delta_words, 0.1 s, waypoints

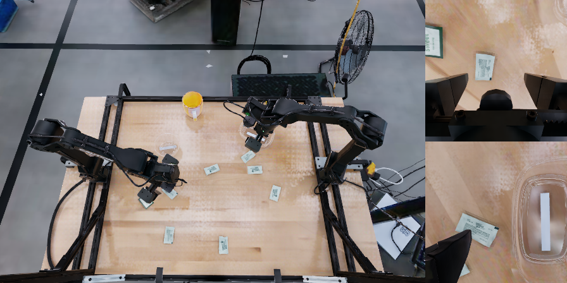R 172 927 445, -20 97 12, 48 -1 88, 80. L -175 957 261, 22 98 3, 55 -15 82, 80. Camera 1020, 0 91 41, 100 0 0

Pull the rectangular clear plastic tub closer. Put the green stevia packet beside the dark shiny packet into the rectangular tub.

R right 0 tipaway 0 L left 4 down 11 near 5 cw 3 tipleft 5
